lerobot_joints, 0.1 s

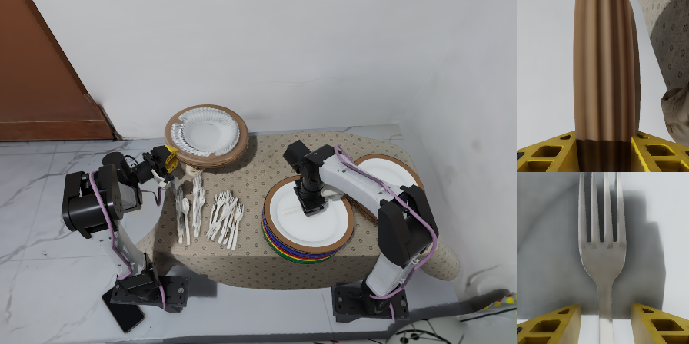R joints 37 101 76 -66 1 106, 252 -124 99, 0 -3 -100, -93 -36 1, 33. L joints 20 104 30 63 66 99, 381 288 138, 69 -72 -8, -7 4 -100, 29. Camera -159 19 965, 51 1 -86, 5 -100 2
{"right_j1.pos": 36.9, "right_j2.pos": 100.8, "right_j3.pos": 75.7, "right_j4.pos": -65.7, "right_j5.pos": 1.1, "right_j6.pos": 105.7, "right_grip.pos": 35, "left_j1.pos": 19.7, "left_j2.pos": 104.2, "left_j3.pos": 30.3, "left_j4.pos": 62.7, "left_j5.pos": 65.6, "left_j6.pos": 99.2, "left_grip.pos": 31}

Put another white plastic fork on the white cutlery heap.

{"right_j1.pos": 36.8, "right_j2.pos": 101.4, "right_j3.pos": 75.7, "right_j4.pos": -65.6, "right_j5.pos": 0.8, "right_j6.pos": 105.5, "right_grip.pos": 29, "left_j1.pos": 19.7, "left_j2.pos": 104.2, "left_j3.pos": 30.3, "left_j4.pos": 62.7, "left_j5.pos": 65.6, "left_j6.pos": 99.2, "left_grip.pos": 0}
